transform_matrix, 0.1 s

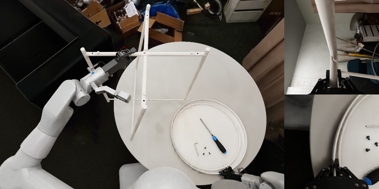R 70 -379 38, 24 42 -88, 95 9 30, 5. L 551 37 533, 53 -85 7, 3 -7 -100, 16. Camera 128 49 1113, 39 -4 -92, -11 -99 0
right matrix: -0.205 0.949 0.239 0.070 0.903 0.089 0.421 -0.379 0.378 0.302 -0.875 0.038; gripper: 0.005
left matrix: -0.848 0.026 0.529 0.551 -0.530 -0.068 -0.845 0.037 0.014 -0.997 0.071 0.533; gripper: 0.016

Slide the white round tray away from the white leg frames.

right matrix: -0.202 0.951 0.233 0.050 0.900 0.087 0.427 -0.376 0.386 0.296 -0.874 0.038; gripper: 0.000
left matrix: -0.852 0.033 0.523 0.550 -0.524 -0.069 -0.849 0.037 0.008 -0.997 0.076 0.529; gripper: 0.000
